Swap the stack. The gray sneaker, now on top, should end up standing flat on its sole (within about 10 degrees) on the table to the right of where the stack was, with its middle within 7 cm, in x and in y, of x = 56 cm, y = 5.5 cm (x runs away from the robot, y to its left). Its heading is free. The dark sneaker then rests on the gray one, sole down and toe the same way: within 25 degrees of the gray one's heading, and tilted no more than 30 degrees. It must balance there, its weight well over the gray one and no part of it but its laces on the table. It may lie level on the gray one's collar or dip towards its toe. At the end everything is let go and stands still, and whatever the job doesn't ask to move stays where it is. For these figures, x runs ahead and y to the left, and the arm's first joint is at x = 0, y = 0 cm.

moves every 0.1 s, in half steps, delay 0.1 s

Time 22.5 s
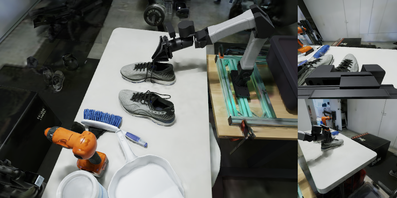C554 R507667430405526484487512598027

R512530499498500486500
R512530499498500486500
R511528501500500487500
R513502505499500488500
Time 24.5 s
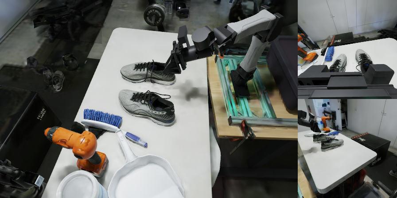C554 R518649394410543513521516596044

R519544440505544482500
R518540464505536485500
R522542473507532486500
R524542479507530486500
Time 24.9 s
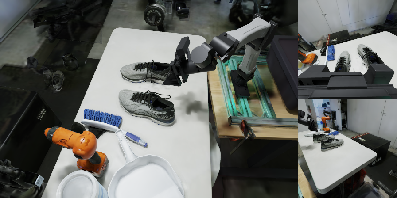C554 R520651381416548525536516592044

R515536474507528490500
R516538472507524490500
R520540474508520488500
R516536486509516491500
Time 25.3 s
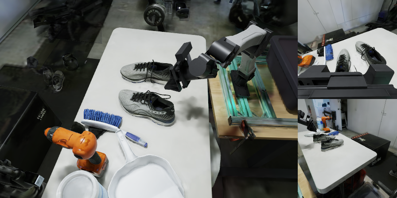C554 R521652376421551533546515587044

R513532493509514491500
R512530495511512492500
R507528486510510494500
R509530482510510494500
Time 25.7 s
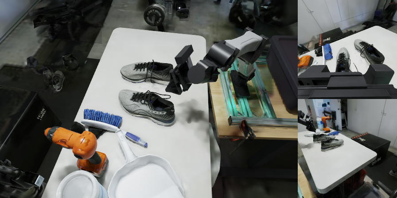C554 R522652374424553538552514584044

R510534480510508494500
R509532487510508494500
R509532496511506492500
R507530499512504495500
